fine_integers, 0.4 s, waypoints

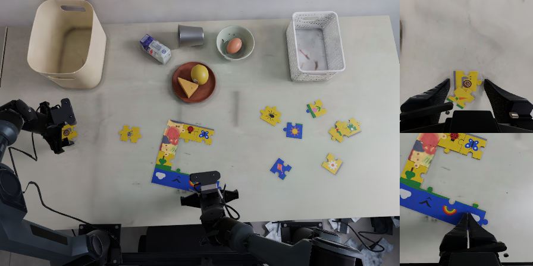R 156 -20 16, 39 6 -92, 11 -99 -2, 0. L 339 435 17, 3 -7 -100, -93 -37 0, 78. Camera 156 7 834, 21 -1 -98, -1 -100 0
15641,-1976,1567,-30396,-1559,-6158,0,33936,43475,1706,25652,-17385,1027,7822

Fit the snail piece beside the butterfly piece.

15527,-2251,1173,-30628,-1492,-6022,0,33769,43220,903,25566,-17329,998,7280
